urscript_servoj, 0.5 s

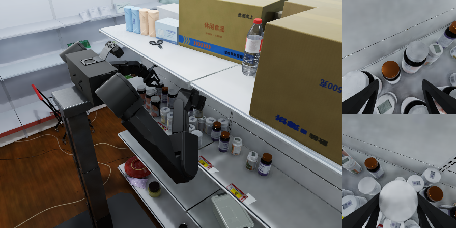R joints -27 28 34 -121 -29 -24 76, 442 -132 194, 70 29 -65, 39 -92 0, 52. L joints 24 -55 -36 109 57 5 -45, 458 245 147, 66 -40 -64, -52 -86 0, 66. Camera -298 -921 870, 49 67 -56, 81 -59 0
servoj([-0.4706, 0.4950, 0.5961, -2.1168, -0.5099, -0.4233, 1.3246]) # right
rq_move(121) # right
servoj([0.4256, -0.9529, -0.6228, 1.9055, 1.0035, 0.0883, -0.7769]) # left
rq_move(87) # left

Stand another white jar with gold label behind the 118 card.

servoj([-0.5867, 0.3348, 0.8110, -2.0636, -0.3870, -0.5374, 1.4166]) # right
rq_move(224) # right
rq_move(88) # left
